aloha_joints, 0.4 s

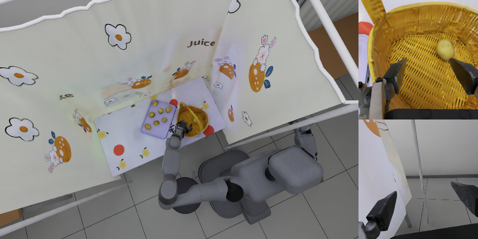R joints -98 64 74 135 40 -34 -24, 418 -328 233, 93 26 -26, 27 -96 0, 88. L joints 115 23 -54 -105 -83 4 18, 498 241 88, 46 -56 -68, -73 -68 6, 67. Camera 233 404 1470, 22 -8 -97, -40 -92 -1
[2.013, 0.405, -0.934, -1.826, -1.449, 0.067, 0.313, 0.76, -1.717, 1.121, 1.287, 2.362, 0.692, -0.595, -0.425, 1.00]

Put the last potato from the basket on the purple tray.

[2.147, 0.500, -0.974, -1.836, -1.476, -0.020, 0.317, 0.77, -1.717, 1.121, 1.287, 2.362, 0.692, -0.595, -0.425, 1.00]
